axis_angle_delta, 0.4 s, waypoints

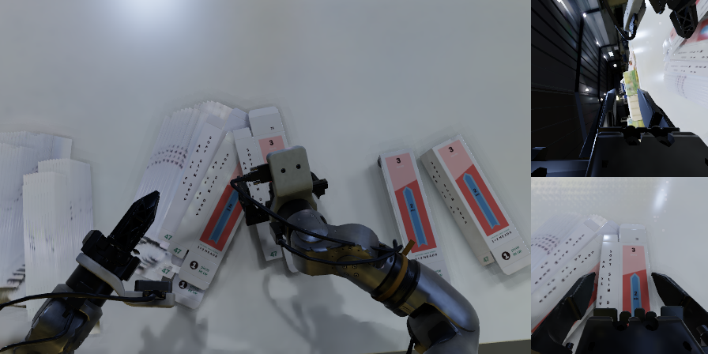R 334 0 23, 69 28 -67, 24 -96 -15, 81. L 268 142 171, 82 -57 -3, 8 16 -98, 28. Camera 102 13 916, 25 -1 -97, -3 -100 0

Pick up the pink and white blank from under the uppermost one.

right position: 0.0 -0.1 -0.4; rotation: -0.45 0.55 -0.71 0.3; gripper: 8.2
left position: 0.0 0.0 0.0; gripper: 2.7
